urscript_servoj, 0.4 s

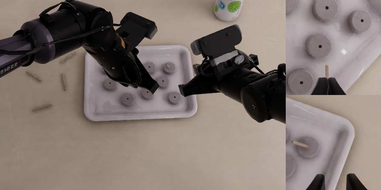R joints 27 100 -41 0 -4 -2, 355 -128 102, 62 30 -72, 46 -89 3, 16. L joints -39 112 -80 -16 50 11, 318 11 96, 6 -34 -94, -63 -74 23, 3. Camera 6 -1 696, 42 -1 -91, 4 -100 3
servoj([0.4780, 1.7399, -0.7123, -0.0068, -0.0749, -0.0262]) # right
rq_move(214) # right
servoj([-0.6801, 1.9490, -1.4015, -0.2822, 0.8639, 0.1935]) # left
rq_move(248) # left

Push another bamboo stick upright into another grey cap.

servoj([0.3510, 1.8566, -0.9302, -0.0484, 0.2175, 0.1456]) # right
rq_move(212) # right
servoj([-0.7708, 1.9684, -1.3897, 0.0560, 0.6032, -0.0893]) # left
rq_move(255) # left
